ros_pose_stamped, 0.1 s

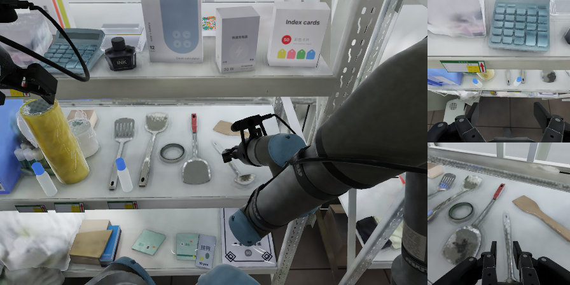R 560 -72 579, 70 32 -64, 42 -91 0, 29. L 370 343 903, 49 3 -87, 3 -100 -2, 87. Camera -112 1 1228, 74 -2 -67, -2 -100 0
right_pose: {position: {x: 0.5604, y: -0.0716, z: 0.5793}, orientation: {x: -0.884, y: -0.196, z: -0.414, w: 0.090}}
right_gripper: {position: 0.0290}
left_pose: {position: {x: 0.3698, y: 0.3430, z: 0.9026}, orientation: {x: -0.967, y: -0.011, z: -0.252, w: 0.012}}
left_gripper: {position: 0.0869}

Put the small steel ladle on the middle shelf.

right_pose: {position: {x: 0.5338, y: -0.0714, z: 0.5999}, orientation: {x: -0.883, y: -0.196, z: -0.416, w: 0.091}}
right_gripper: {position: 0.0294}
left_gripper: {position: 0.0876}
